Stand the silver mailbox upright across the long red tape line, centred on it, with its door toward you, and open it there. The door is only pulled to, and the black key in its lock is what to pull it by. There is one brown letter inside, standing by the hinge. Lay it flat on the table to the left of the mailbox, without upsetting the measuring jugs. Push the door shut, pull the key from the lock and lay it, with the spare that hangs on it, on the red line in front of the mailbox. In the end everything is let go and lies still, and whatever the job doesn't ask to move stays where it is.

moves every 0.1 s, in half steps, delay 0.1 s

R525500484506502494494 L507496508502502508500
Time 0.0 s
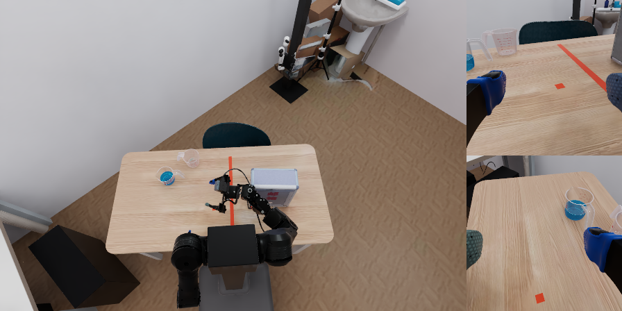C561 R459765346407534514515499599096e542760302 L447800310521493598598507480096e446754244

R550498469515504489494 L515488521505506516500
R567502460519506483500 L518484527509506521500
R549506477511506487500e563470482 L513490517505504512500
R550504475511504489493e567460484 L513490517505504512493e484498501
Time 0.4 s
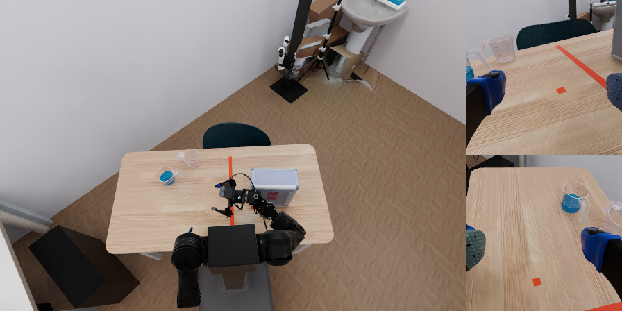C561 R466764340409538518516489598091e550757297 L450798313525492597596517477096e446754244

R562502470517504483493 L517488523507506518493e480498501
R571500460519506481500 L518484525507508520495
R550504473511504487500 L509488519505506512500
R550506475511504489494 L513488519505506512500
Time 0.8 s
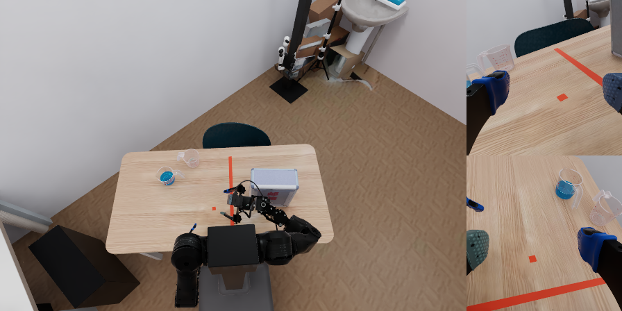C561 R476764335413543524517479596084e561751293 L453797316528492596593528475089e445754244

R562504474517506487494 L517488523505506520500
R572506464517504483500 L520482527509508523500
R578512469517504479494 L520482527509508521493e482500505
R582516477517504479495 L520484527507508520493e480500507
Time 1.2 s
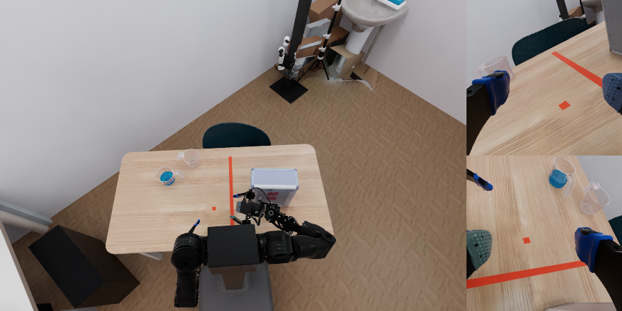C561 R488764330418546533518466592078e571738285 L457795320533494594587541472087e444754244

R579518479515504481500 L520482527509510521500
R579522485515502479500 L520482527509508523500
R581522489515500479500 L520484529509506523500
R583524493515500481500 L522480529509508521500
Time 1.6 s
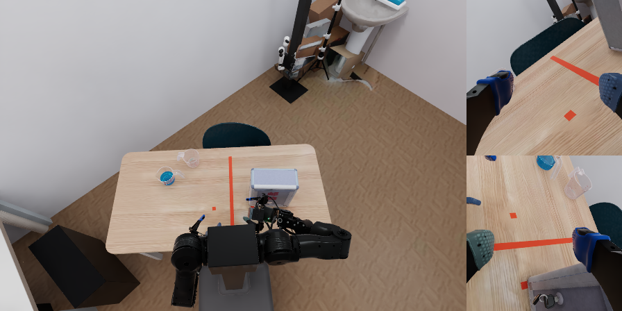C561 R502766328423548542518453586075e577717283 L462793325539496592578554469082e442754245

R556520495507500484500 L513486519507506512500
R552518499507502486494 L513486519507504512492
R560512506515502489494 L521488521507506518492
R578520507517502483500 L526480528509508521500
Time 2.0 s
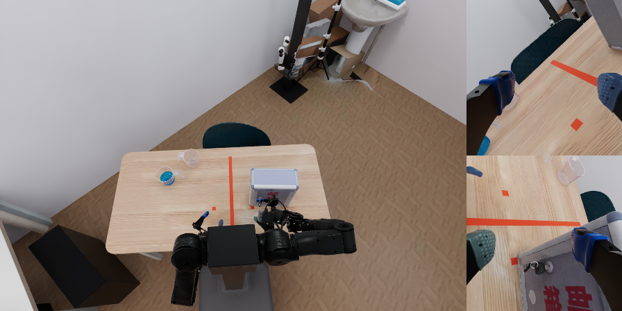C561 R512768328427550547516446583072e577705285 L464791328542497591572562468079e442755246

R554514503511500489500 L515484521507504512500
R552514505511500489500 L515484521507504512500
R562512508517500489500 L521486523507506518500e487504511
R576518509517502487500 L526480526509508521500e487506515
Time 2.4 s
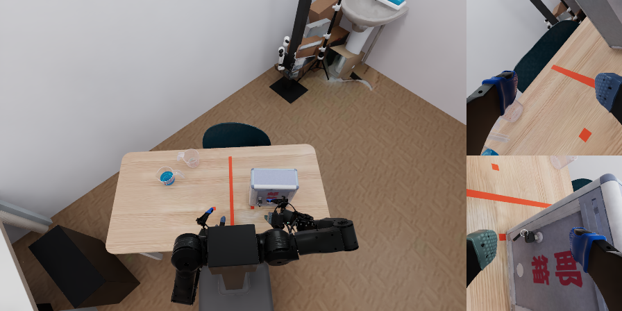C561 R525771330432551553512436576069e576701286 L469789332546500589562572468075e441756247

R550512505511502491500 L517484519507506512500
R550510507513500491495 L517484519507504512495
R558510508517500491495 L525486522507506518495
R575516511519502487500 L530480526509508521500
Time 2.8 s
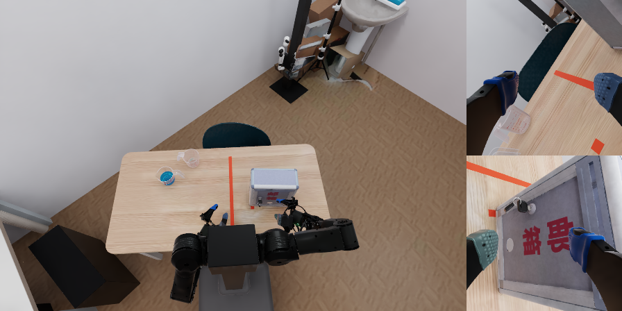C561 R535773331435550558509430571067e576700286 L473788335549502587553578468073e440756249

R546510507512500493500 L519484519507504512500
R546512509512502493500 L521484521507504512500
R553510511518502493500e507528484 L529486524507506516500
R571516512521504489500e507534482 L534478528511508519500
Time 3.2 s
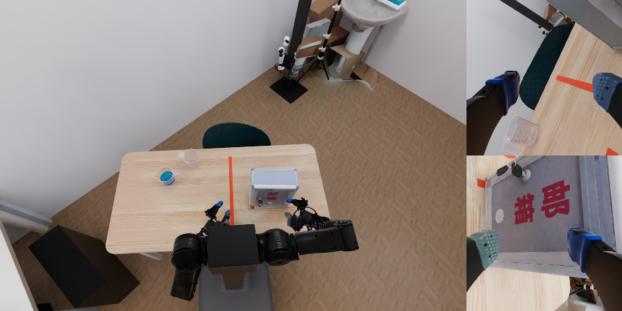C561 R549776332441549564504422563065e576702286 L478786338553507585540586468070e441758251

R539506512516502495500 L521482519507504510500
R537506522518502495500 L527480524507504514495
R544506529526500496500 L536480528509506523495
R543508525522502495500 L532474526511506517500e492512530
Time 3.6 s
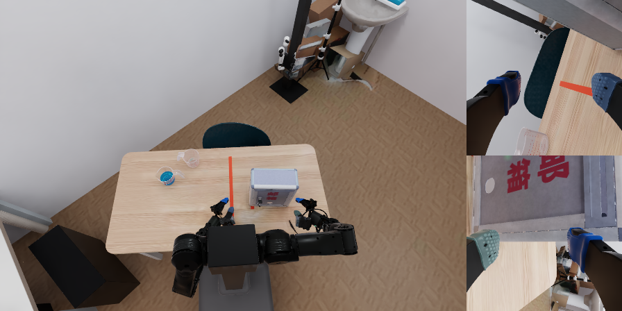C561 R558778334443545569501416555065e577707284 L483785341555511583530590469068e441759253

R526506530522502499500 L530476528511506517500e488512533
R518500535526502502500 L532482526509508521500
R518500537526502502500 L530478526511508519500
R507500522516500501500 L517480519507504508500
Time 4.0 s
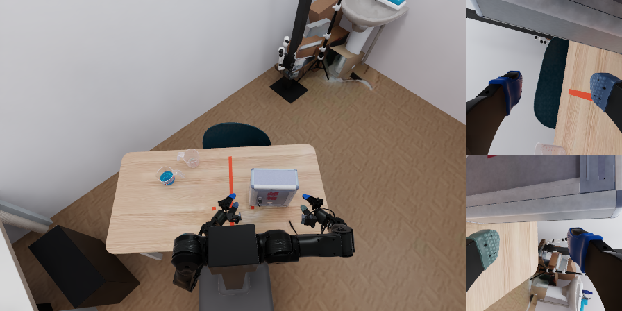C561 R567779341447534578499408540065e578715283 L491782346557515580513595473066e441762260

R503500522514502501500 L515484515506502506495e480504529
R503498522514500501500 L515488515505502510495e476504533
R503498522514500503500 L517488513505506510500
R503496520514500503500 L511486515505504508500
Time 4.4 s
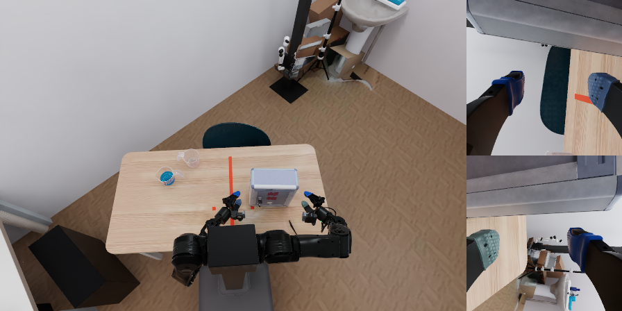C561 R569779344448528581499406533065e577720283 L495781348558517580508596474062e439763264

R501498518514500501500 L511488513505504508500
R501498518512500501500 L511488513506502506500e482502529
R501498516512500503500 L511488513506502506500e478500533
R501498514510500501500 L507490508504504506500
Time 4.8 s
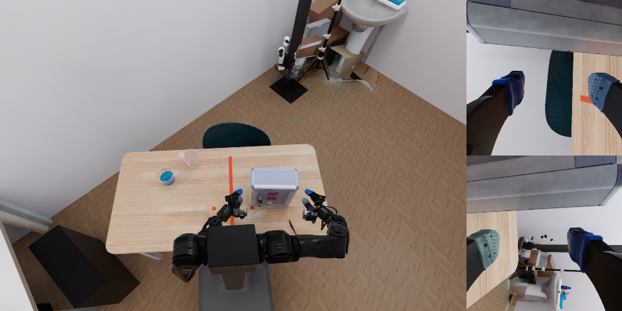C561 R571779347448521583500403525065e576725284 L497779350559518579502597477061e438764268

R498500508 L500492508
R494498504 L500494504
R494498502 L498496502
R494498502 L498496502
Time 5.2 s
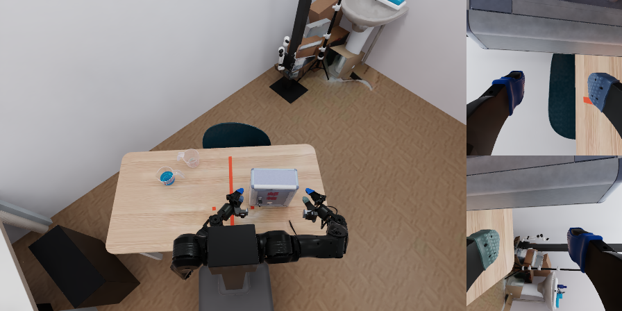C561 R571779349449519584500403523065e576727284 L498779351559519578499597477061e437764270

R496498502 L498496502
R496498502 L498496502
hold
hold
hold
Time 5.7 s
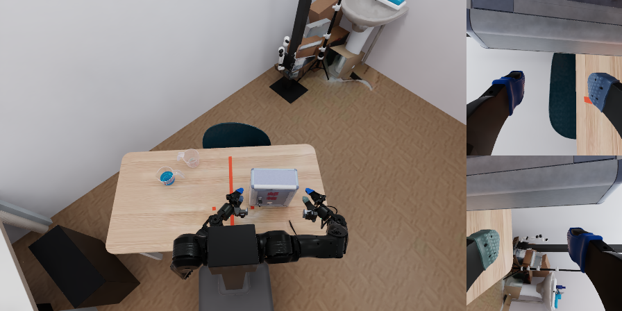C561 R571779349448519584500402522065e576727284 L498778351559518578499597478061e437764271

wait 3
R483500519 L517500519
R466500536 L534500538
R458496539 L541496543
R460496534 L540490535504502500500e515504553
R467498522 L535494522e505500546
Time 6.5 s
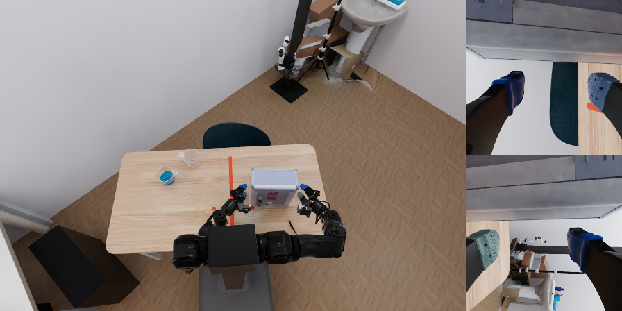C561 R565779355448519584499402521065e576728285 L503778357559519578499597477061e441765276

R471498514 L529494516
R473500508 L525496512
R470500504 L532496506
R460502504498494502500 L518496503e495496524
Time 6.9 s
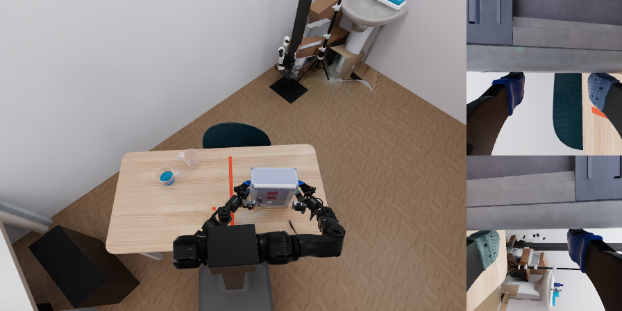C561 R562778359452518586500402521065e575728286 L506778360558519579498598479061e442765282

R448502503498488502500e496514494 L504498500498506496500e479494521
R428504506498484504500e494520496 L486498505500508498500
R415506507500484508500 L473500510500508500500
R405504514500482506500 L461496516500508500500
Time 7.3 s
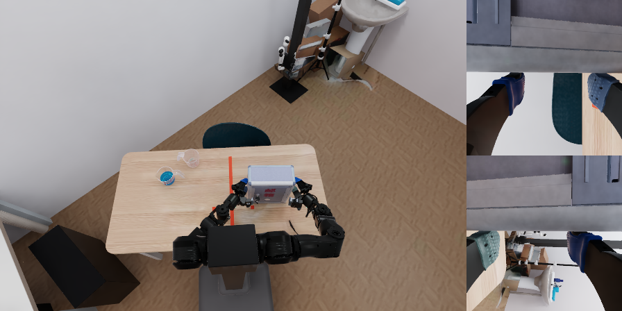C561 R558778363455520587499402522064e575729285 L502779364555519581499597478061e438764285

R401502520500482506500 L455494517502506498500
R394500522500484506500 L451494521
R394500524502484506500 L451494521502504498500
R415498511502482506500 L471492514
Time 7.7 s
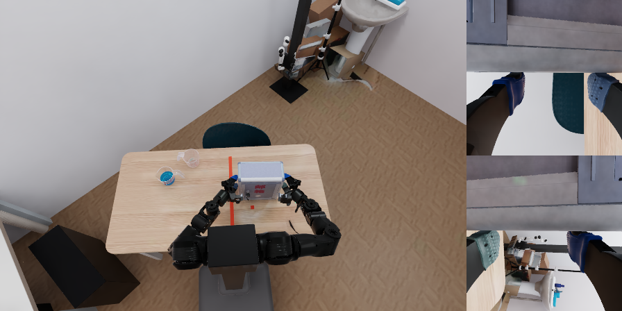C561 R548779368454520587499403522064e574733287 L492779368555520581499597477061e433762286

R415496513502484508500 L471492514502506498500
R411498519502486504500 L467492516502508496500
R415496513502484506500 L471492514
R411496513500484506500 L465492518
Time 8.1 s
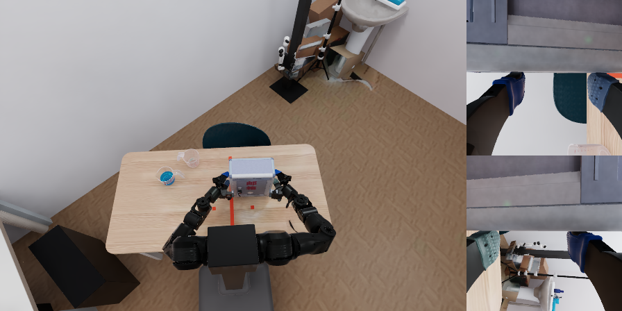C561 R536779374452520585499402522064e570738291 L480779373554520582499597477061e428760287

R409496518500486504500 L463492518500506496500
R417494511502484506500 L471492516
R419494509502484508500 L473492516
R425498511502488504500 L477494513502508498500
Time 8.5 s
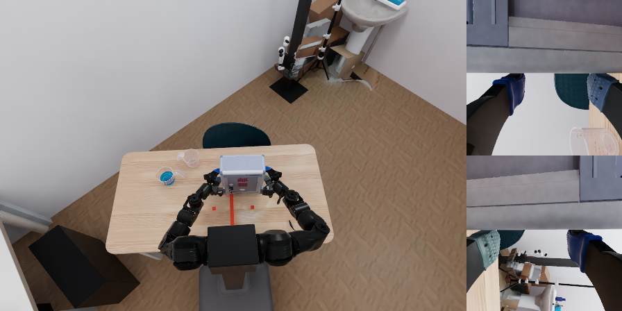C561 R527779378450520584499403523064e567742295 L471779377552521583499597477061e425758289

R427496510502488504500 L479494513504506498500
R430498506500486504500 L481492511
R440498504500488504500 L492492507502506498500
R442496502502488504500 L494492508502506498500
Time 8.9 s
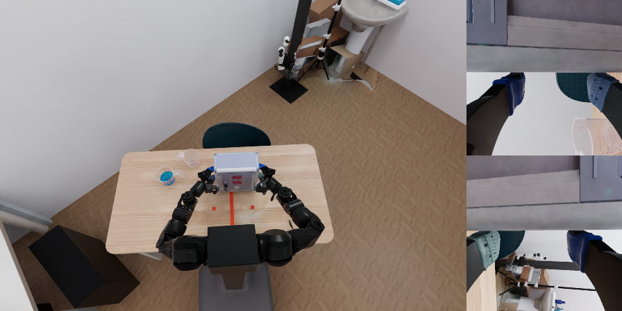C561 R519779382450520584499403523064e563745298 L463779380552520583499597477061e422756290

R446498499502486504500 L498492506502506496500
R454498495500488504500 L506492500502506496500
R458498493500488502500 L510492501502506498500
R458498493500488502500 L508494500502508498500
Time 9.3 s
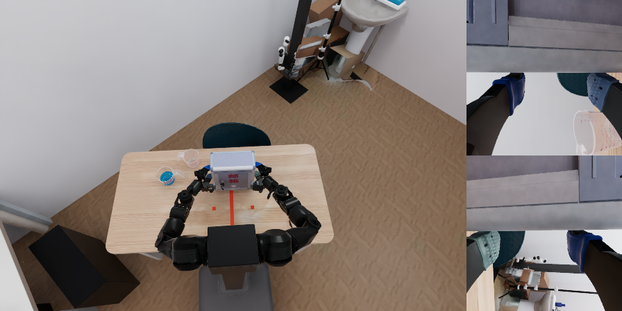C561 R515779384449520584499403522064e561747301 L460779382552520583499597477061e422755291

R454498495500488504500 L506494502502508496500
R454500495500488504500 L504492502502506496500
R456500493502488502500 L506494500502506498500
R462500492500488502500 L514494499502506498500
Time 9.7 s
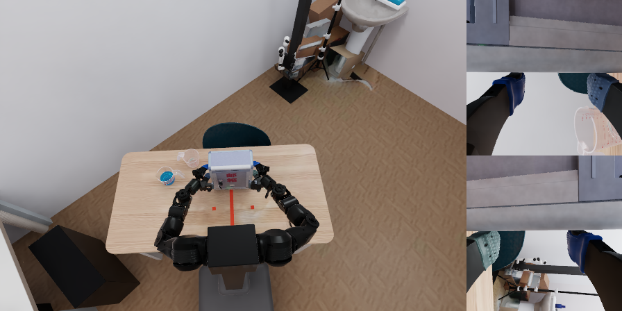C561 R513779385448520583499403522064e560747302 L457779383552520583499597477060e421755292

R467500488500488502500 L518494497502506498500
R469498488500490504500 L520494495502508498500
R469500488500490504500 L520494495502508496500
R469500486500488502500 L520494495502508496500
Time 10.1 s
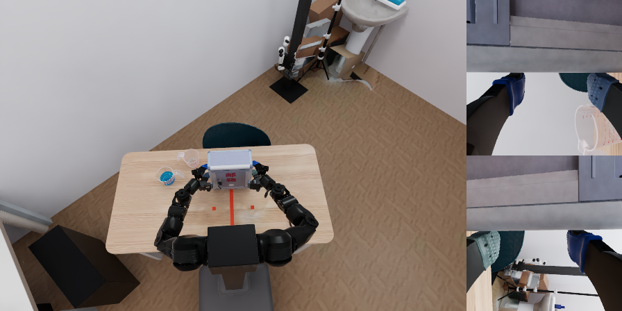C561 R512779386449519584499402522064e559748302 L456779384551520583499597477060e421755292

R471500486500488502500 L520494495502506498500
R471500486500488502500 L520494495502506498500
R471500486500488502500 L518494495502506498500
R469500486500488502500 L518494495502506496500
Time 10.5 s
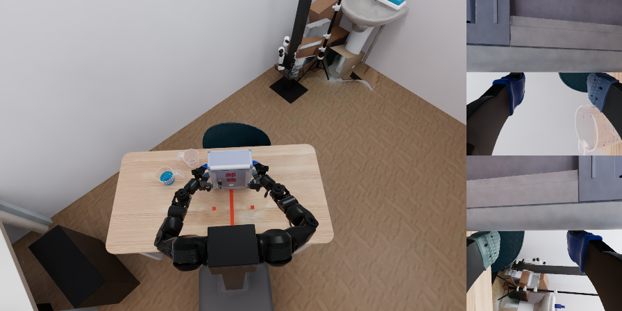C561 R512779386449519584499402522064e559748302 L456779384552520583499597477060e421755292

R471500486500488502500 L518494495502506496500
R469500486500488502500 L518496495502506498500
R471500486500488502500 L518496495502506498500
R471500486500488502500 L518496495502506498500
R471500486500488502500 L518496495502506498500
R469500486500488502500 L518496495502506498500
R465500486500488502500 L512496495502506496500
R461500486500488502500 L508496495502506498500
R483500489500488504500 L490496495
R505498488500488504500 L474498494
R519498485496492508500 L456502493498500496500
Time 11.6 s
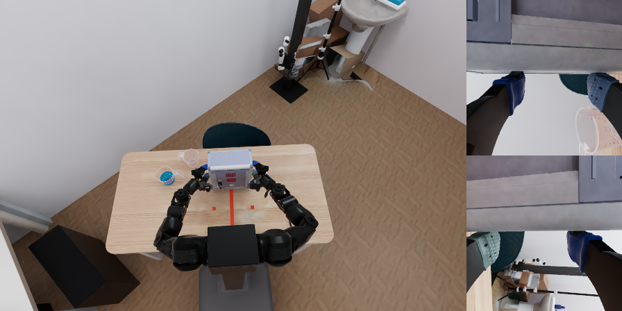C561 R512779385447519583499402522064e559748302 L456778383555519581499597478060e420754292

R535498486493502512500 L442506492496494498500
R537500478489510515494 L425514479490490495500
R534504470483514519494 L412524465485486491500
R520508475487510511500 L429524474486486495500
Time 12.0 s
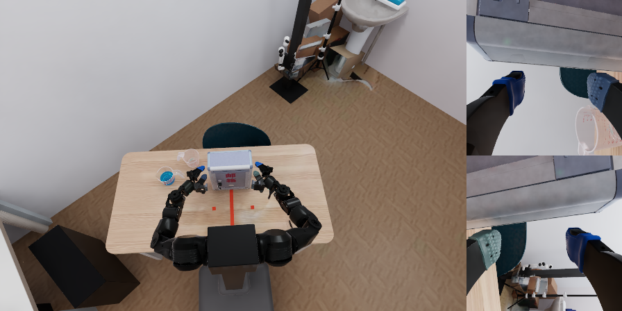C561 R515777383445516582511404526061e562746299 L451777379559516579506597477060e418753290

R520508475487510511500 L434526470486488495500
R522502469483514519500 L428520462485488489500
R518504475487510513500 L434520470486486495500
R512508473487510515500 L434524470486486495495
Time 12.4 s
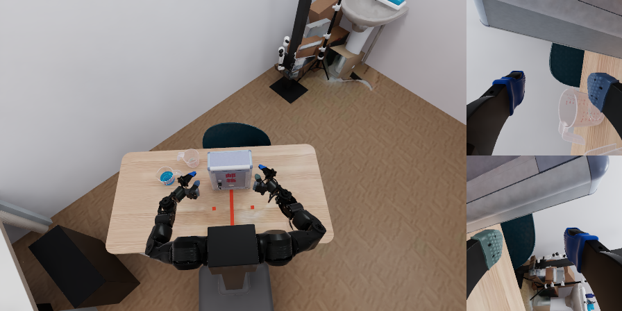C561 R518776379450516585524408532059e565745295 L443779374558517580514595470060e415751285

R508508470483516523500 L430520462485488489495
R496510466478518527495 L424526459479486487495
R486516465476518529495 L426530461477484487500
R476516470478514527495 L440528468477484485500
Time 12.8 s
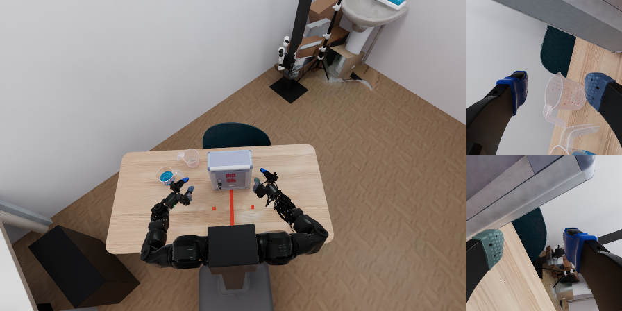C561 R518776373457518588543418538056e566745291 L434782366556518581525589462055e412749279

R470518474480514525500 L447528475477484485500
R459518479482514525500 L457524481479486487500
R451520479482514527500 L463522486481486489500
R441522480482514529500 L469522490483486487494
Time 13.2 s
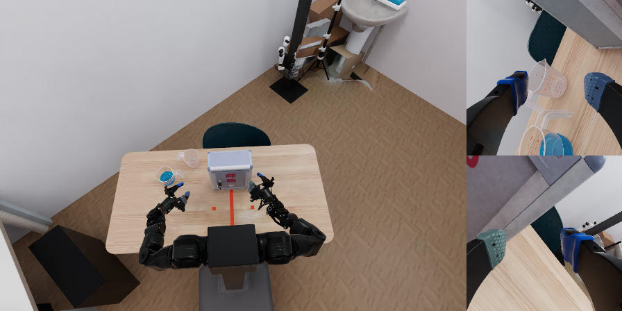C561 R512779370463522590561432541053e563749289 L429785362555521581539579453054e411748277

R435524482480514529500 L470522492481488487494
R427528482478514531494 L476522497479486485494
R425526481480514531494 L482520499481486485500
R423526481480514531495 L486522501481486485500
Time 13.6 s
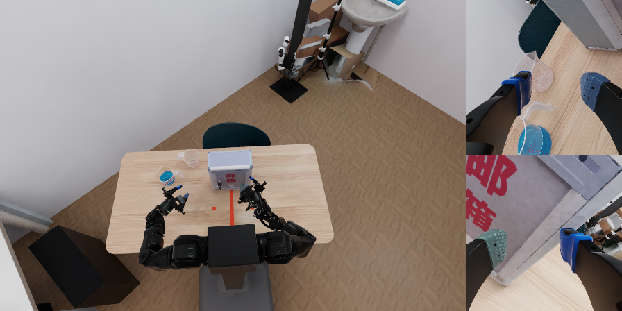C561 R501782368469526592577450540049e555756289 L427788360554524581550568446047e411749276

R427530482478514531500 L488524503479486485500
R425530481478514531500e421542479 L490524503479486483500
R425530481480516529500e414538473 L490520505481486483500
R431528482480516529495 L490520505481486485494
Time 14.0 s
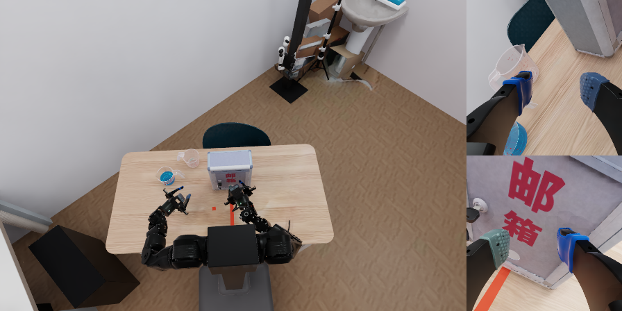C561 R488786365473531591589471536046e543763288 L429791360553527580561553441046e413751277

R441524482480512525495 L490518505483488487494
R455518487485510519500 L488516503487490491500
R472514492491506511500e455508479 L484512503490492497500
R476514493491504509500e459506475 L482512501490492497500
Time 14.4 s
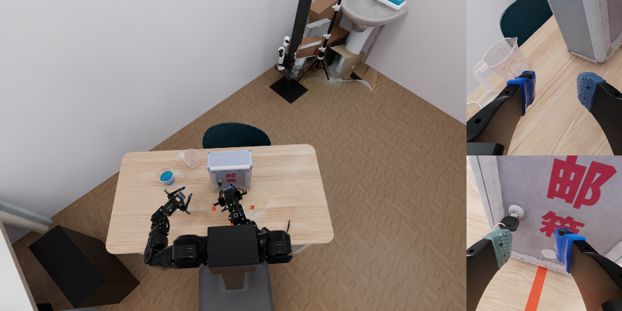C561 R478789363476536590594487530042e531767285 L430793361553528580568541440041e415752278

R479516491489506509500 L482512501490492497500
R477514489491504509500 L484514501490492497500
R480512493494504508500 L484512501492492498500
R484514493494504506500 L484512501492492498500
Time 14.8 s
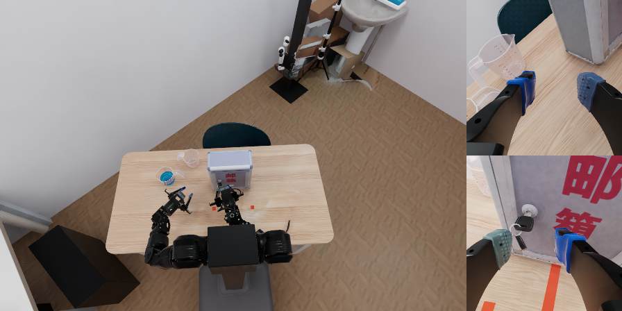C561 R474790363477538589596494528042e525768283 L431794361553529580571537440041e415752278

R484512493494504506500 L484512501492492500500
R484510493494504508500 L484512501492494500500e490492503
R484510493494502506500 L484510499492494500500e488490505
R490510493 L482512497492496504500
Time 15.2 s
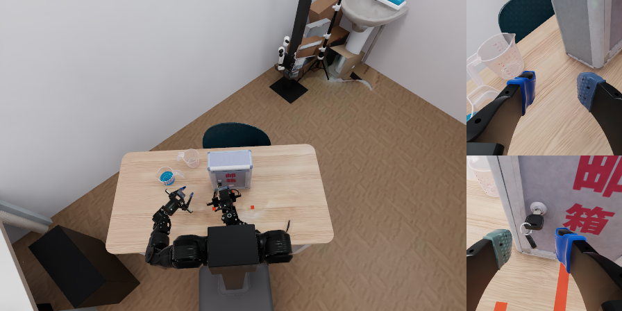C561 R471791362477540589597499525042e522768282 L431794362553528580574532440041e415753278

R496508496e491500491 L476508499494496506500
R500508496 L478508499496496506500
R500508494 L486508499
R498508494 L492504500
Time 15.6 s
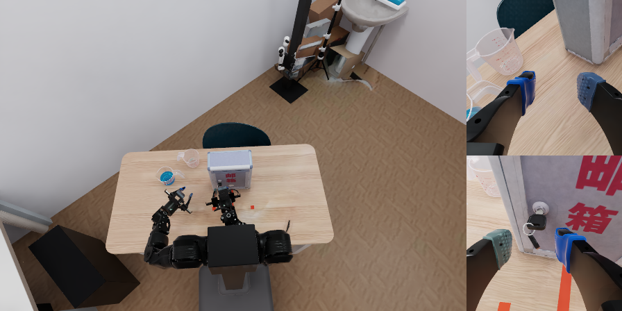C561 R471791362478540589597500524042e521768282 L430795361552530580574532440041e414752279

R498506496 L494502500
R498506496
R498504498
hold
